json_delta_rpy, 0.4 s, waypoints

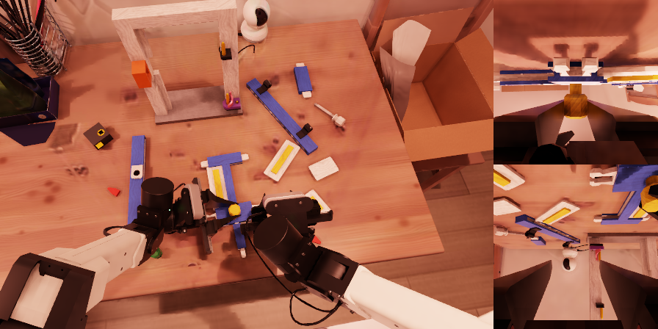R 340 -104 126, 81 -3 -58, 3 100 0, 53. L 350 -9 43, 7 -93 -36, 100 6 3, 26. Camera 152 -4 752, 40 -7 -91, -16 -99 0

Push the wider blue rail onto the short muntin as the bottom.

{"right": {"position": {"x": 49.7, "y": -14.6, "z": 1.3}, "rotation": {"roll": 0.9, "pitch": 0.7, "yaw": 0.7}, "grip": 0.62}, "left": {"position": {"x": -8.0, "y": 2.2, "z": -13.6}, "rotation": {"roll": 1.8, "pitch": 2.4, "yaw": 0.0}, "grip": 0.00}}
